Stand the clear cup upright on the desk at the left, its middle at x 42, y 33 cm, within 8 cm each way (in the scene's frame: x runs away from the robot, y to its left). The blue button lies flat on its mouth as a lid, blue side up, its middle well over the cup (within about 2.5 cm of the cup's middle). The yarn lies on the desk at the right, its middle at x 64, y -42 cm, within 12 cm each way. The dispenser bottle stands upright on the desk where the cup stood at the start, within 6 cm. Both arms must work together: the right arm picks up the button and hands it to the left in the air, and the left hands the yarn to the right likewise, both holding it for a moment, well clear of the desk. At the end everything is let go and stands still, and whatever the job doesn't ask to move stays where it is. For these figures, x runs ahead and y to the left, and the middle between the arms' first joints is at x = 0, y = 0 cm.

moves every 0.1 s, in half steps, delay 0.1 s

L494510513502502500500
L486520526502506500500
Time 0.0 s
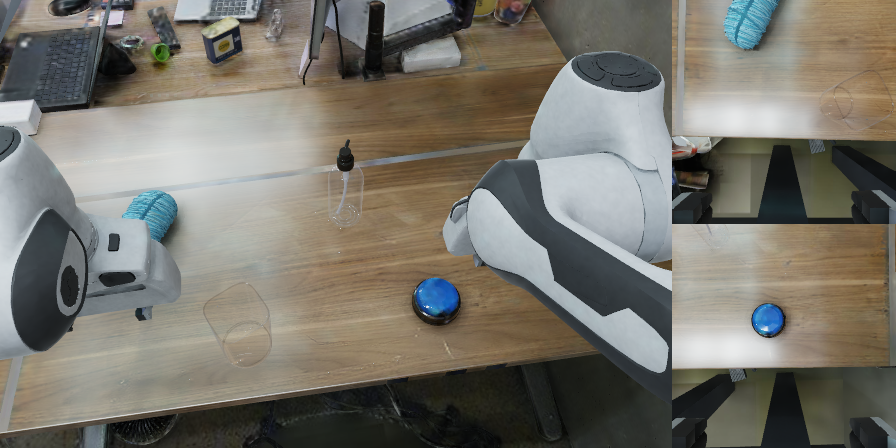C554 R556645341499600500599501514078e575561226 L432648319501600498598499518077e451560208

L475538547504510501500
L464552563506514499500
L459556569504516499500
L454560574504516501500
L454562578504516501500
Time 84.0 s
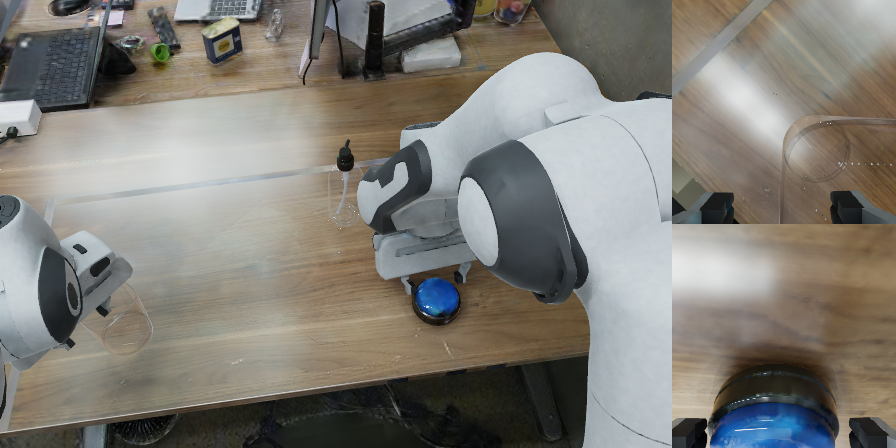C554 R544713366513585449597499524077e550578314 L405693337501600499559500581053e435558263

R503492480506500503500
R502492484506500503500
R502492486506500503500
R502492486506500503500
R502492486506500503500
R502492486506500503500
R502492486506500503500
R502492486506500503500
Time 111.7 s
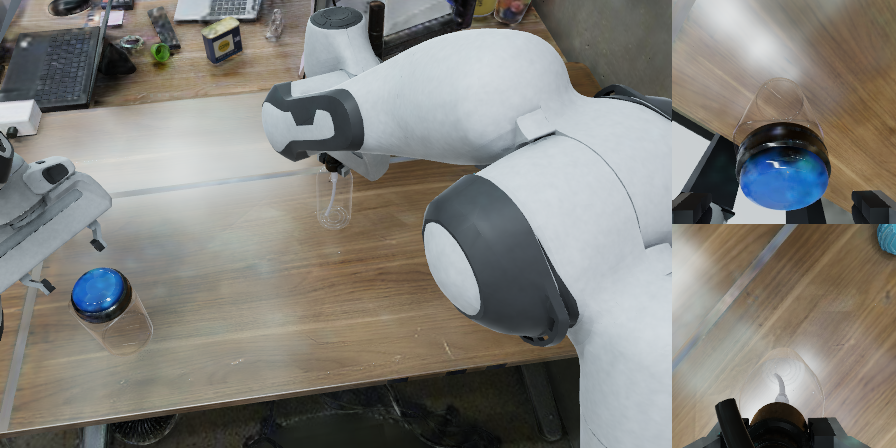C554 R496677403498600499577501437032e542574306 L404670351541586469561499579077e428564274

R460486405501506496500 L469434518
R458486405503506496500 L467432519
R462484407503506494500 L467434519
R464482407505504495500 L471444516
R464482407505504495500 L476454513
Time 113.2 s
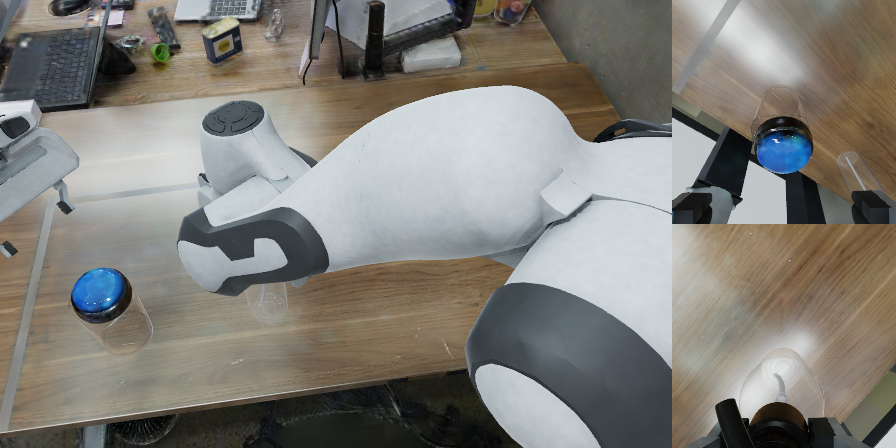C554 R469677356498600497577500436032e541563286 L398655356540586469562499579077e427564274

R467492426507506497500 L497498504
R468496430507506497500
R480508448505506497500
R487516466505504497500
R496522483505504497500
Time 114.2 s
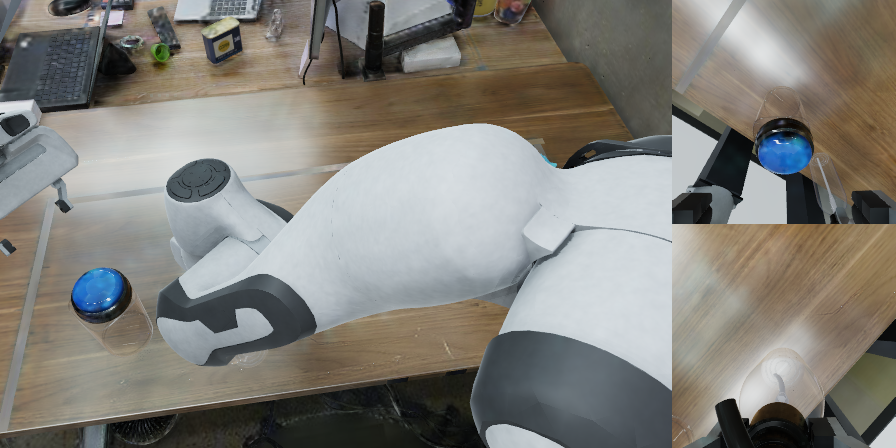C554 R462682340498600498577500436032e540563282 L397655356539586469561501579077e427564274

R495500505505504497527
R495500505505504497527
R495500505505504497519
R495500505505504495500
R495500505505504495500
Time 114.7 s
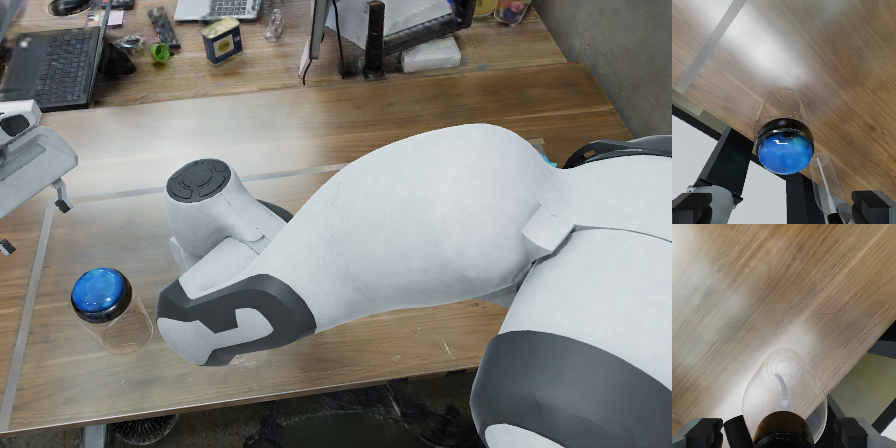C554 R462682340498600498577500436059e540563282 L397655356539586469561501579077e427564274

R495500505503504496500
R495500505
R495500505
R495486505
R495472505
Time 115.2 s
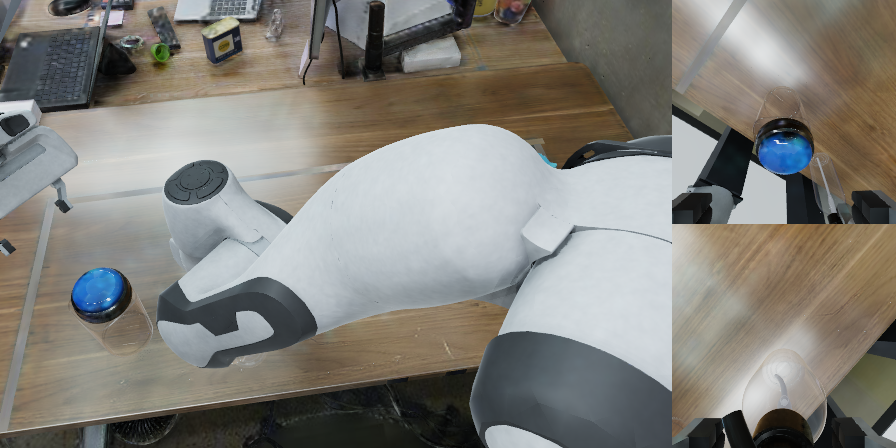C554 R462682340499600499576500435058e540563282 L397655356539586469561501579077e427564274

R497442506
R501414504
R504418501
R522410503501500496520
R538410504501500494520
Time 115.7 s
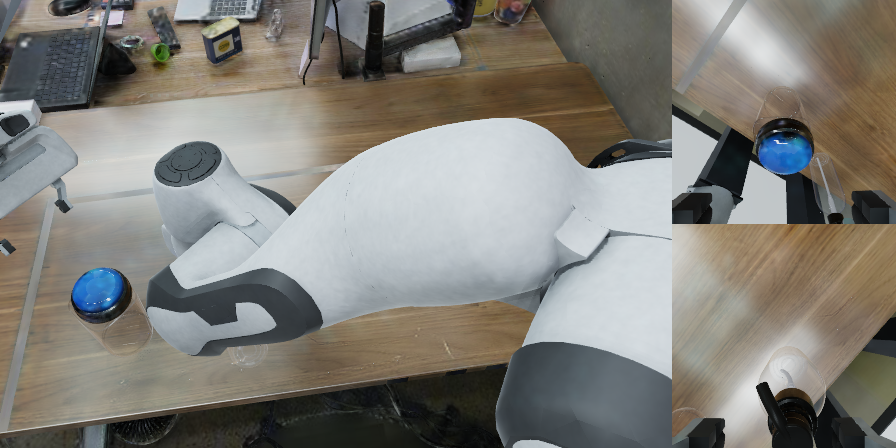C554 R461674341498600500576501435063e543561280 L397655356539586469561501579077e427564274

R546414505501500494510
R552420506
R552430506
R552444504
R550456502
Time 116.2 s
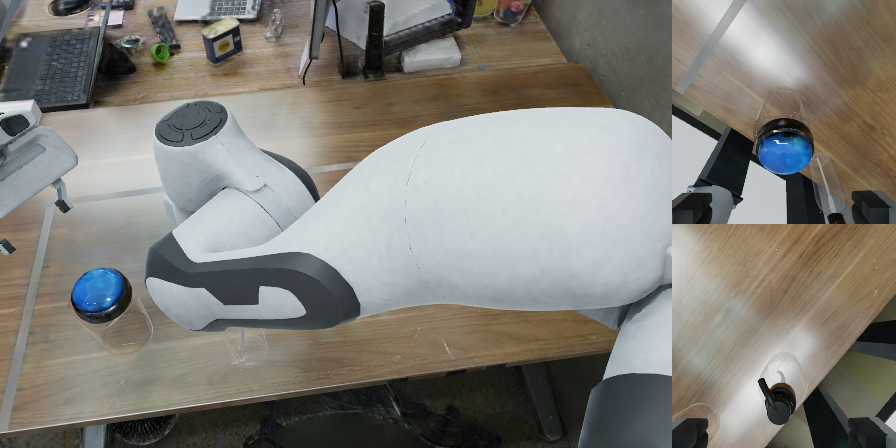C554 R465661342498600500575502434076e550558275 L397655356539586469561501579077e427564274

R544464501
R538472500
R535476499
R533476499
R535476499
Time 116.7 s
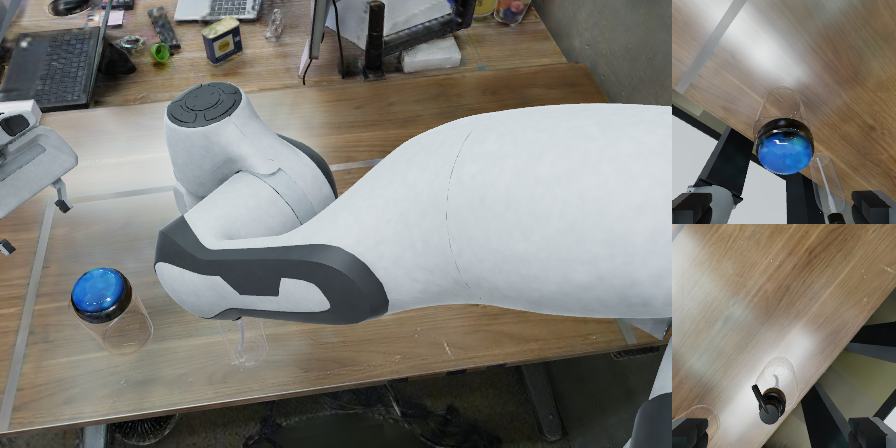C554 R469656343498600501575502434076e554556272 L397655356539586469561501579077e427564274

R535474499
R534474501
R530478501
R528482500
R525488498
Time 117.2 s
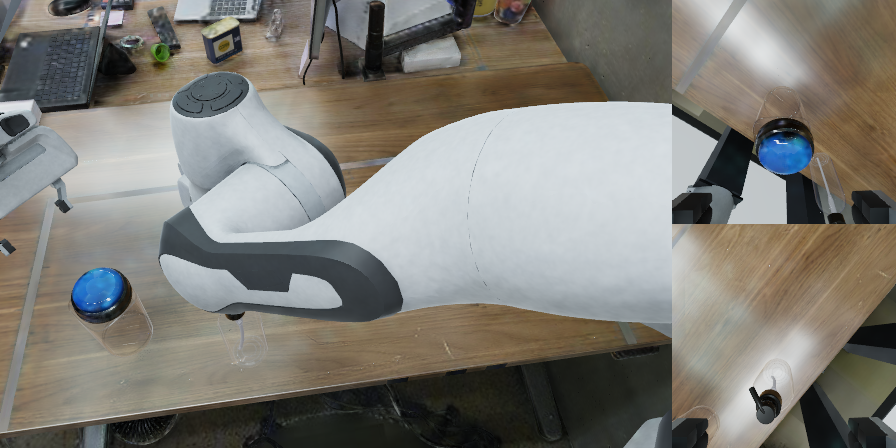C554 R471653343498600501575502434076e556556271 L397655356539586469561501579077e427564274

R523490497
R523490497
R522490499
R522490499
R522490499
R522490499
R522490499
R518490499
R512492498
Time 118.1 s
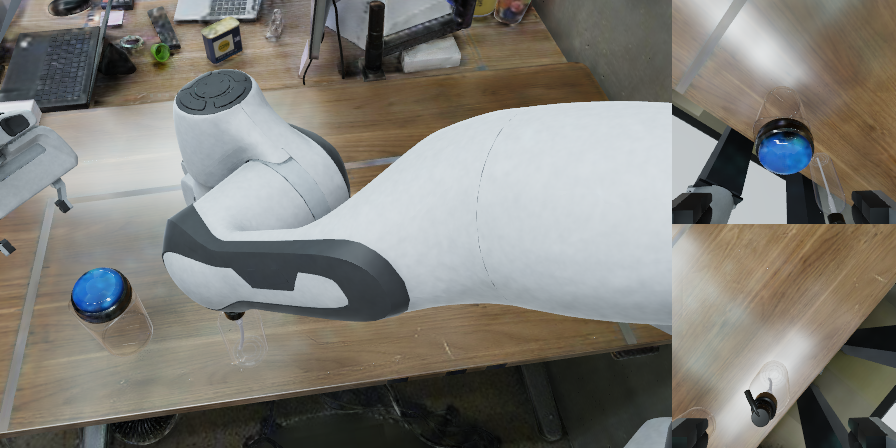C554 R473652343500600500576500435076e557556271 L397655356539586469561501579077e427564274

R507496497
hold
hold
R498502502
R496502501
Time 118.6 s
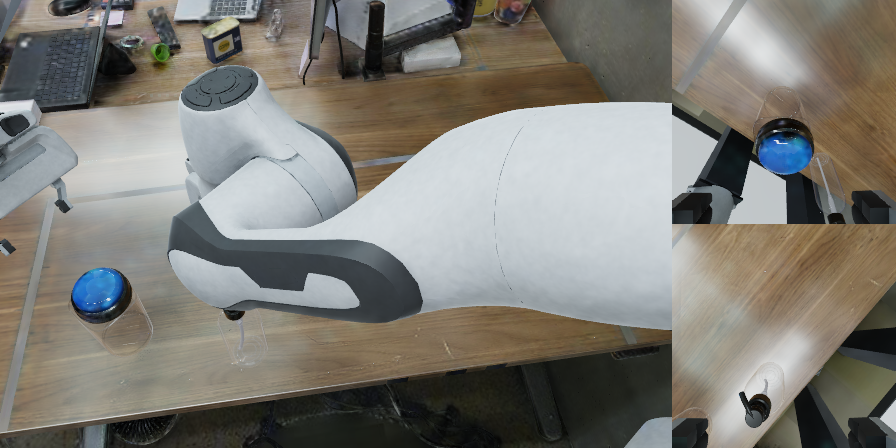C554 R474652343500600500576500435076e558555270 L397655356539586469561501579077e427564274

R496502501
R496502501
R496502501
R496502501
R496502501
R496502501
R496502501
R496502501
R496502501
R496502501
R496502501
R496502501
R496502501
R496502501
R496502501
R496500501
R496498501
R496498501
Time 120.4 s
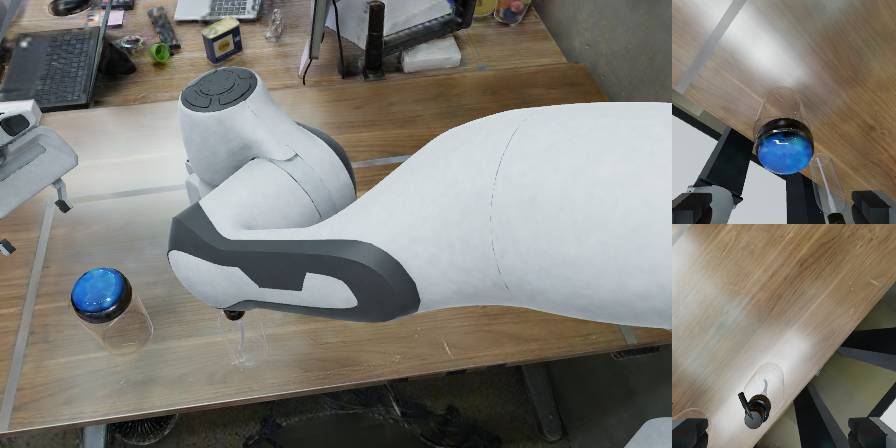C554 R474652343500600500576500435076e558555270 L397655356539586469561501579077e427564274

done
